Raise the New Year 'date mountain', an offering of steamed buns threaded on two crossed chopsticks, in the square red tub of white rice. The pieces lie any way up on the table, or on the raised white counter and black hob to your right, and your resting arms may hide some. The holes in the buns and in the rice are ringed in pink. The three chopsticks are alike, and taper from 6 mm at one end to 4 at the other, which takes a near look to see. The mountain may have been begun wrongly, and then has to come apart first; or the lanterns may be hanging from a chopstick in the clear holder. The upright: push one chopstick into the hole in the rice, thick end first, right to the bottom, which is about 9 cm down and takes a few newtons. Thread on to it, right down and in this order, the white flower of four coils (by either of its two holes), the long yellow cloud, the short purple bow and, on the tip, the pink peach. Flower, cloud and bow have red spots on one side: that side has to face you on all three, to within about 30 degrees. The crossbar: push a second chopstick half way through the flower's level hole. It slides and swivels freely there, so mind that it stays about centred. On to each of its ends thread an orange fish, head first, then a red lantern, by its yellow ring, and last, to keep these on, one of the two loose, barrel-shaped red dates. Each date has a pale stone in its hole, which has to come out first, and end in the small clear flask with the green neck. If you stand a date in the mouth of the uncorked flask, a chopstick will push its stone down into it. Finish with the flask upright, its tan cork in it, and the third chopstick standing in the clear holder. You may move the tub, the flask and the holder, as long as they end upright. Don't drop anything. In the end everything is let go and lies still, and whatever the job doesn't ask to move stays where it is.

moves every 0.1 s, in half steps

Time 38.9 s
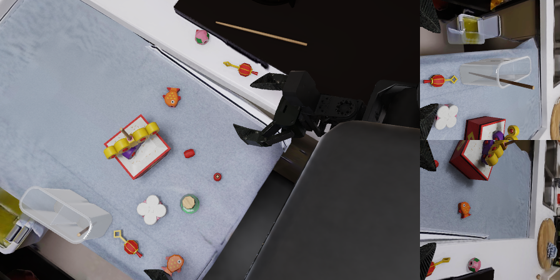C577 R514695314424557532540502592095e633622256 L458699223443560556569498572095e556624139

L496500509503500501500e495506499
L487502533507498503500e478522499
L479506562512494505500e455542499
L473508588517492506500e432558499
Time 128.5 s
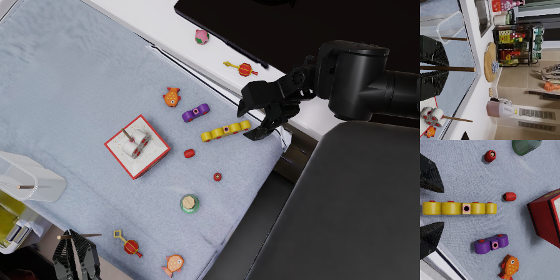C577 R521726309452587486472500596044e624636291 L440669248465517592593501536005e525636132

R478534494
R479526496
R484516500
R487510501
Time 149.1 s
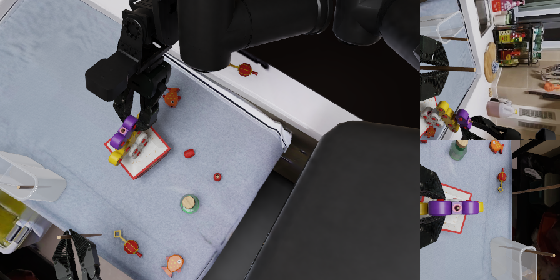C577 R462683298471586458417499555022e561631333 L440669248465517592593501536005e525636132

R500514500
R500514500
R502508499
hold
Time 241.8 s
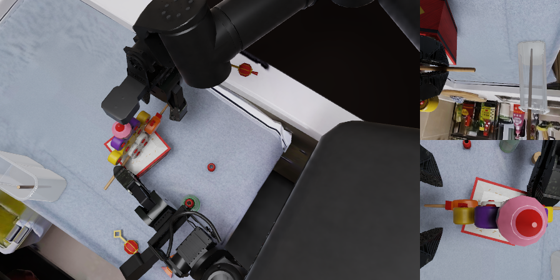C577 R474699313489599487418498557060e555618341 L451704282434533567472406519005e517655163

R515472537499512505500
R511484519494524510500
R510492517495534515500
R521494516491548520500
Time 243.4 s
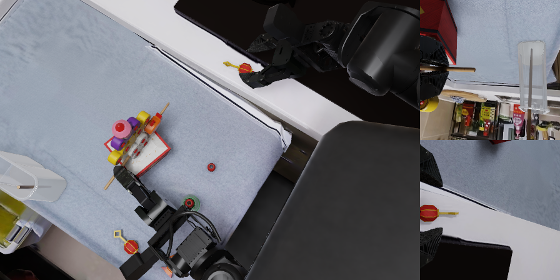C577 R522704342439576521532499595060e623638277 L451704282434533567472406519005e517655163

R561544501499506498500
R538530498
R528522497
R514508501
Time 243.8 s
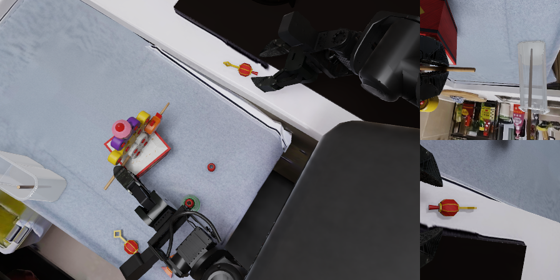C577 R529710341439576522534499594060e627634274 L451704282434533567472406519005e517655163

R510504501e507492508
R505502501e506494510
R505502501
hold
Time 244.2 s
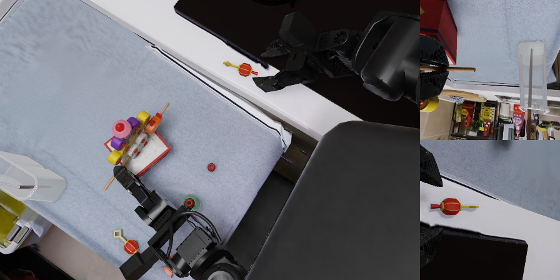C577 R529710342439576522534499594060e628634275 L451704282434533567472406519005e517655163

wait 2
R498508501497502499492
R492516502497502499492
R478526506500500500493
R470534508
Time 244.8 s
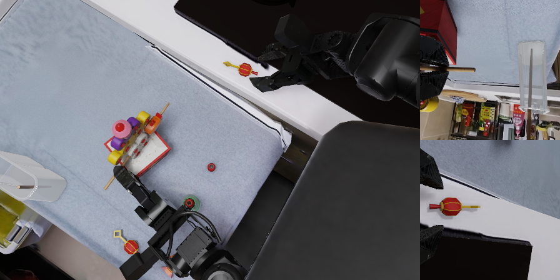C577 R527714342440577522535500594053e626636276 L451704282434533567472406519005e517655163

R471530510e484514528
R476524510e489510528
R484514507
R488508503
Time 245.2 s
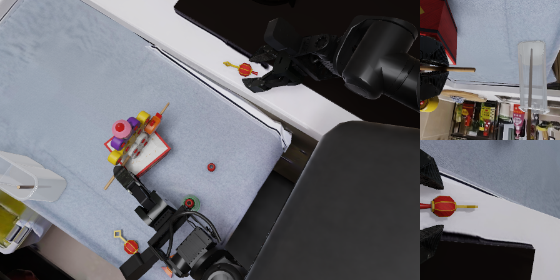C577 R524719343440577522534500594053e623638280 L451704282434533567472406519005e517655163

R492502502
R496500500
hold
hold
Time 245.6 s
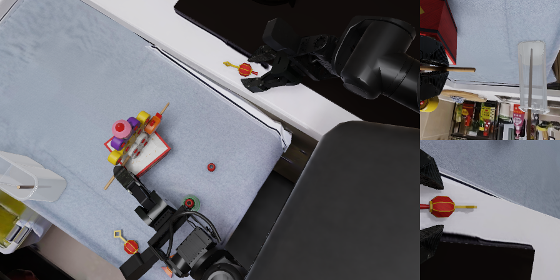C577 R523719344440577522534500594053e623638281 L451704282434533567472406519005e517655163

R498500501500500500460
R498500501500500500460
R498500501500500500460
R503502501500502500472
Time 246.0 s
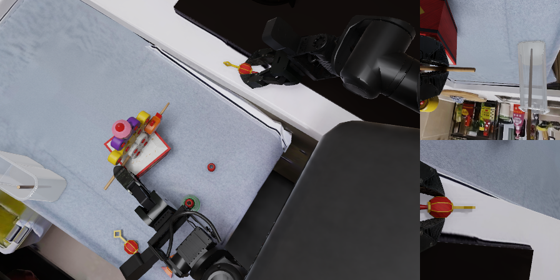C577 R523719344440577522534500594029e623638281 L451704282434533567472406519005e517655163

R502502499500502500472
R502502499500500500472
hold
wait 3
R502488499
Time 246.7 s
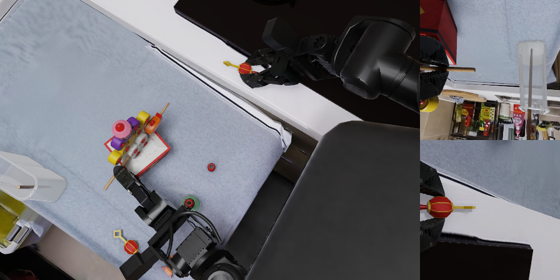C577 R523719344440577522535500594029e623638280 L451704282434533567472406519005e517655163

R502474499
R498456501
R497448502
R495458503
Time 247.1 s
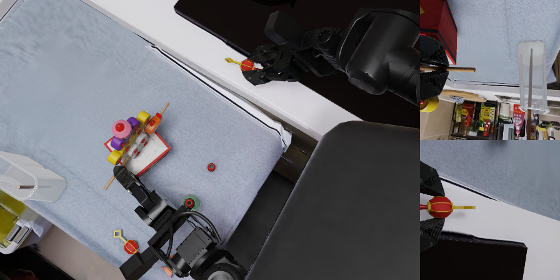C577 R523712343440577522535500594029e624637280 L451704282434533567472406519005e517655163

R496472505
R498486501
R498492501
R498494501e505496509
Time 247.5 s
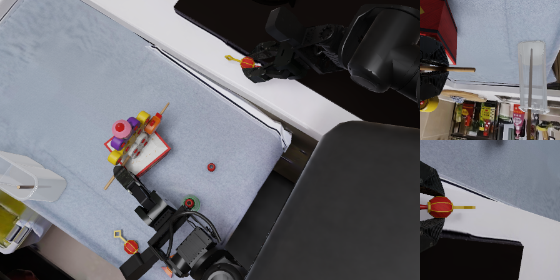C577 R523710343440577522535500594029e625637281 L451704282434533567472406519005e517655163

R497494502e503496510
R498494504
R497496502
R497496502
R498496501
R498496501
R498496501
R497496502
R497496502
R497496502
R497496502
R497496502
R497496502
R498496501
hold
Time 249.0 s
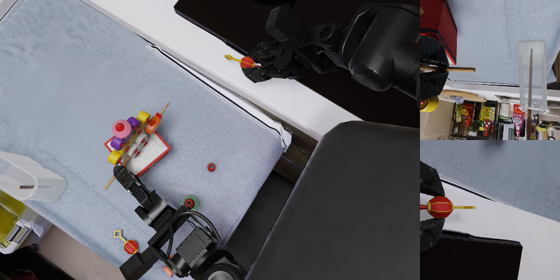C577 R523709344440577522535500594030e625636282 L451704282434533567472406519005e517655163

hold
hold
R493500500e498502501
R477506497503500505490e494506501
R454512493508500509490e489510502
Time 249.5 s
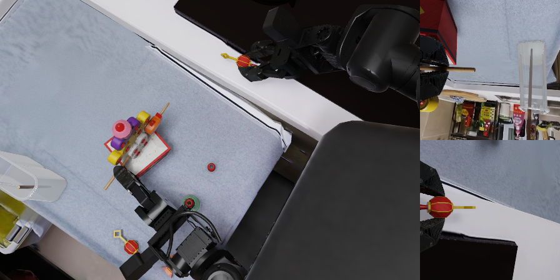C577 R520709344438574525535498594030e624637282 L451704282434533567472406519005e517655163

R437522484510502513490e485514502
R421522477513502518490e480516505
R414522465514504520490e478518506
R414520453512506521490e476520507
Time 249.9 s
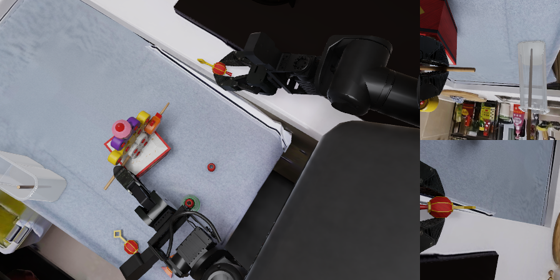C577 R504712340430562535540493592029e621640282 L451704282434533567472406519005e517655163

R417514442512506523490e474520506
R428510438510508524490e474518506
R440508431508510521490e474518506
R456504431505512520490e476516507
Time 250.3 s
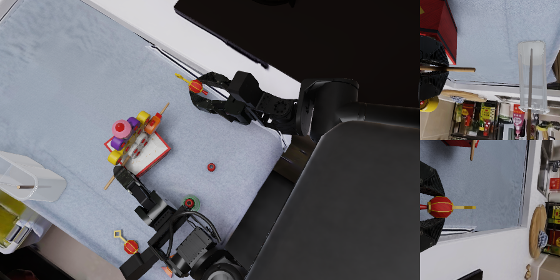C577 R490712330424546546549494587029e616643283 L451704282434533567472406519005e517655163

R468500431505510520490e478514506
R484504438502510515490e481512504
R492502447500508512490e484510505
R495500461499506510490e489506504
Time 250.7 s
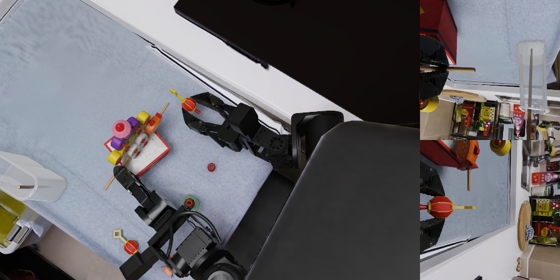C577 R487711319424536553557498582029e613645284 L451704282434533567472406519005e517655163

R499504475499502505490e492504502
R500504488e497502502
hold
hold
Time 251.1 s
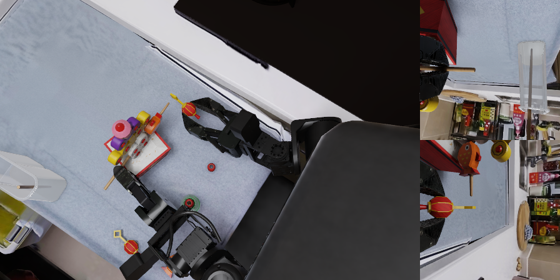C577 R487711317423535554557500582029e612646284 L451704282434533567472406519005e517655163

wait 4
R498500497
R496498493
R495498491
R492496491
R490494492
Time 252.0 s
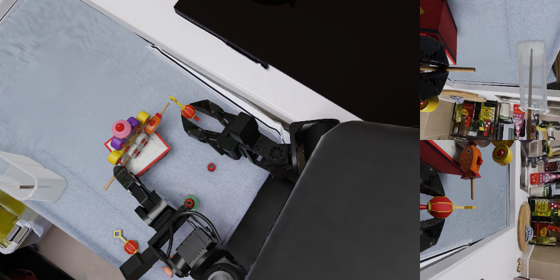C577 R487712316423535554557499582029e612646284 L451704282434533567472406519005e517655163

R490492492
R493494492
R492496491
R493498492
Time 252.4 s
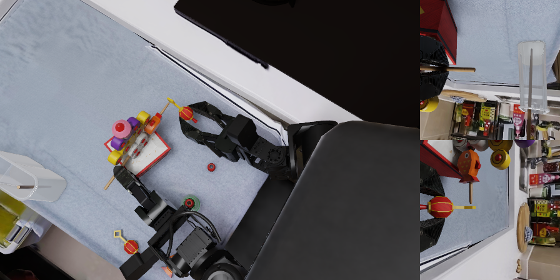C577 R486711314423535554557500582029e611646284 L451704282434533567472406519005e517655163

R493498492
R496500493
R496500493
R495500491
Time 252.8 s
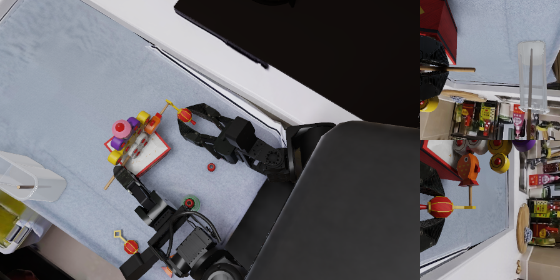C577 R485711313423535554557500582029e610647283 L451704282434533567472406519005e517655163

R491500489
R490500487
R490500487
R490500487
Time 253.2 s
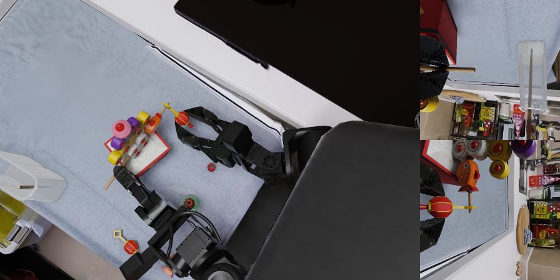C577 R483711311423535554557500582029e609648282 L451704282434533567472406519005e517655163

R493500488e492504507
R491500489e492504510
R490500487
R491500489
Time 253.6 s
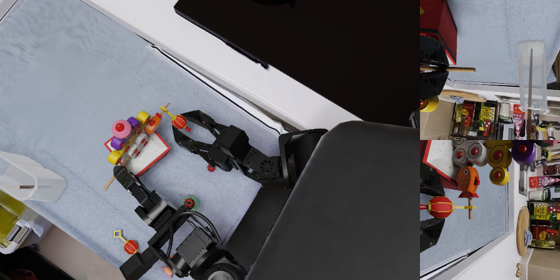C577 R482711309423535554557500582029e608648283 L451704282434533567472406519005e517655163

R491500489
R490500487
R490500487
R495500491
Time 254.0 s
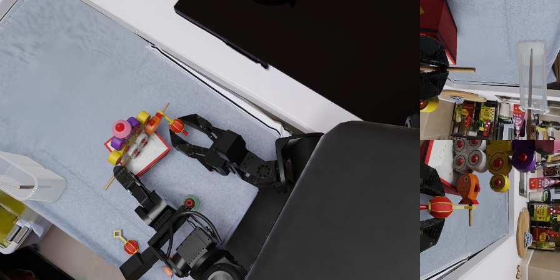C577 R480711307423535554557500582029e606649282 L451704282434533567472406519005e517655163

Re496502509
Re497500511
hold
hold
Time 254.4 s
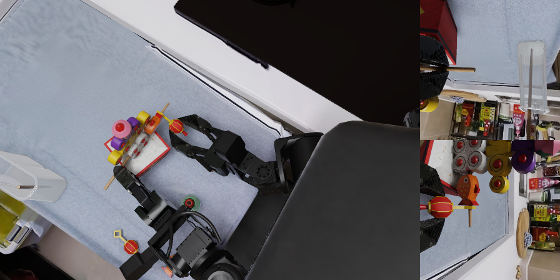C577 R480711307423535554557500582029e606649283 L451704282434533567472406519005e517655163

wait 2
R500500500500500500514
R500500500500500500514
R500500500500500500512
R500500500500500500506
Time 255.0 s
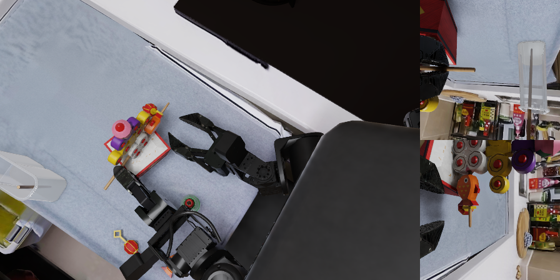C577 R480711307423535554557500582041e606649283 L451704282434533567472406519005e517655163

hold
hold
hold
hold
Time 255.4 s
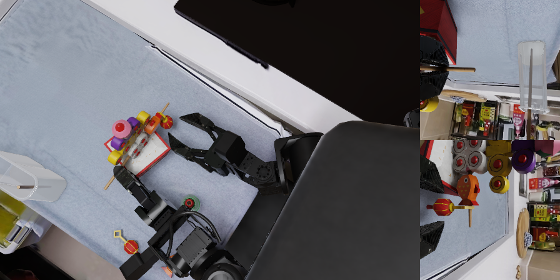C577 R480711307423535554557500582042e606649283 L451704282434533567472406519005e517655163

hold
hold
R512494493
R523490484
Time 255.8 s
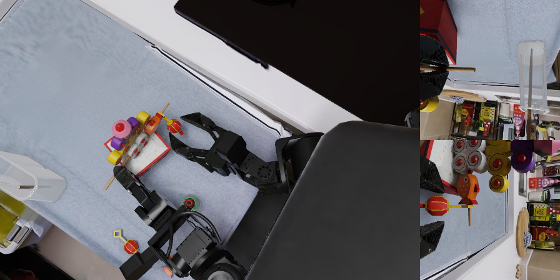C577 R481710306423535554557499582042e607648283 L451704282434533567472406519005e517655163

R536484471
R543482467502500499500
R533488478510496497500
R519494489518492494500
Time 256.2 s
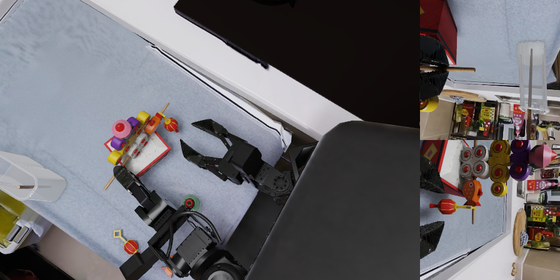C577 R488707302423533554556494583042e612646283 L451704282434533567472406519005e517655163

R506496506533486489500
R500498512546482487500
R494498522558478484500
R491498524561476482500
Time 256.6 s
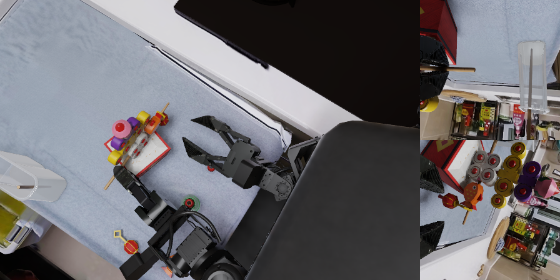C577 R488706304418522553542459581042e611645289 L451704282434533567472406519005e517655163

R490496527564476483500
R491494524564476483500
R491498524564476483500
R491496524564476483500
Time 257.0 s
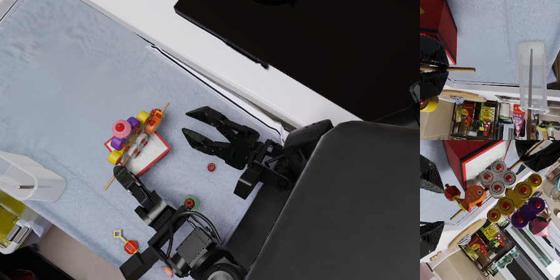C577 R486705309411509545521421558042e609645297 L451704282434533567472406519005e517655163

R492496526564476483500
R491494524564476483500
R491496524558478484500
R491496520550480486500
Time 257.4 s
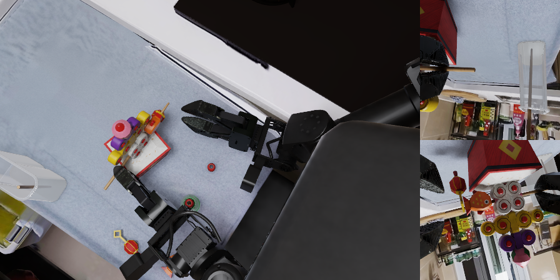C577 R484705313405503532504402520042e606643305 L451704282434533567472406519005e517655163

R493498516538486489500
R495498512527490491500
R499498505518494494500
R499498505511496498500
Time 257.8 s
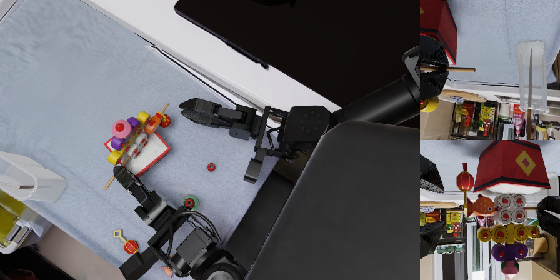C577 R484704315404502526498400502042e605642309 L451704282434533567472406519005e517655163

hold
hold
hold
hold
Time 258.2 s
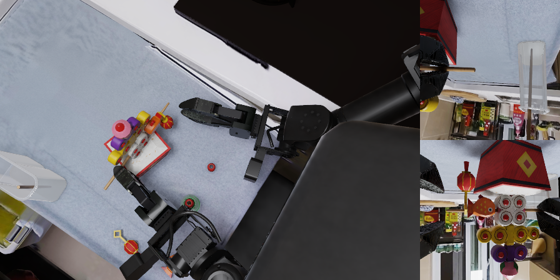C577 R484704316403502526498400501042e605642310 L451704282434533567472406519005e517655163

hold
hold
hold
hold
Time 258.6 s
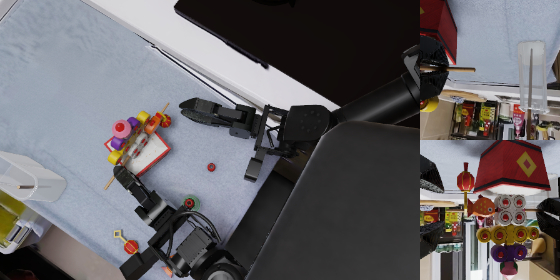C577 R484704316403502526498400501042e605642310 L451704282434533567472406519005e517655163

hold
hold
hold
hold
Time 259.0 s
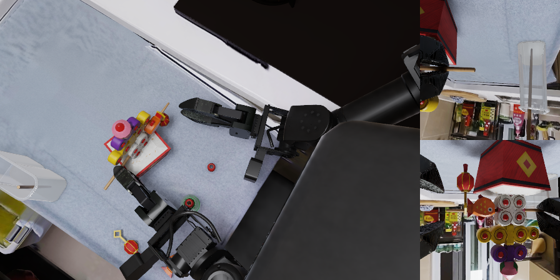C577 R484704316403502526498400501042e605642310 L451704282434533567472406519005e517655163

hold
hold
hold
R494496501500500500480
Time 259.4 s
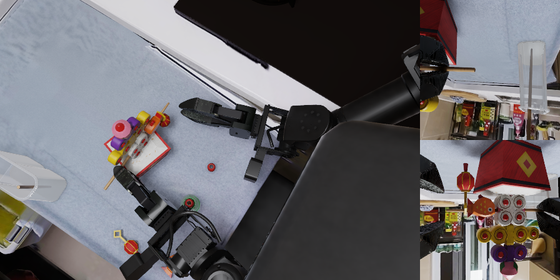C577 R483704316403502526498400501040e605642310 L451704282434533567472406519005e517655163

R487492501500498500480
R477492504500498500485
R467494508501500502494
R466496509
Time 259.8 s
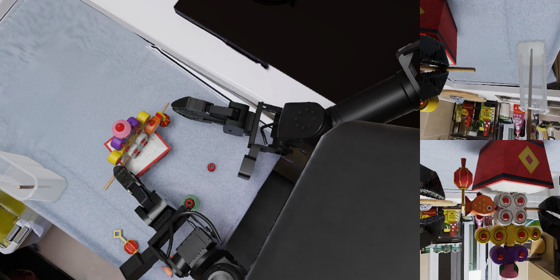C577 R479703317403502525498400501023e603643310 L451704282434533567472406519005e517655163

R468498505
R477498504
R485498502
R494500501
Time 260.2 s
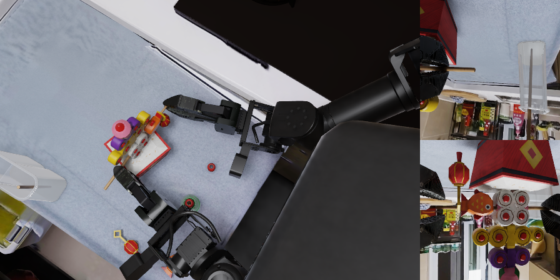C577 R475703318403502525498400500023e600644310 L451704282434533567472406519005e517655163

hold
hold
hold
R497500499499500498478
R497500499499500498478
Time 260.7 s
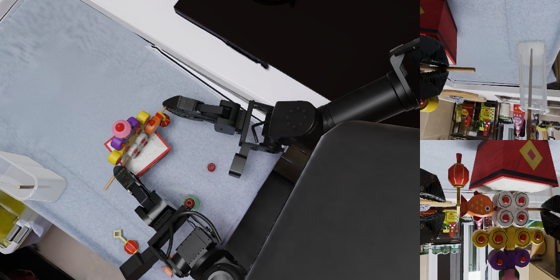C577 R475704318403503525498400501010e600644310 L451704282433533567472406519005e517655163

R499496498500500500485
hold
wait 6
L500500500500500500516
L500500500500500500516
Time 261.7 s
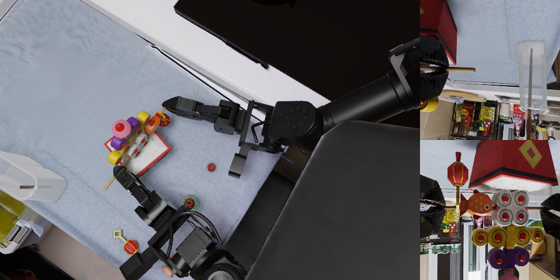C577 R475703318403503525497400501003e600644310 L451704282433533567472406519010e517655163

L500500500500500500513
L500500500500500500505
hold
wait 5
L509496492
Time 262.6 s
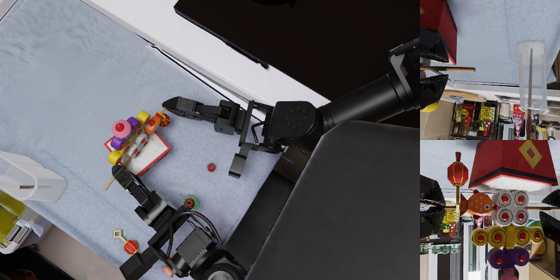C577 R475703318403503525497400501003e600644310 L451704282433533567472406519019e518655163

L519492482
L531488470
L537484464
L514484477492502491500e484490470
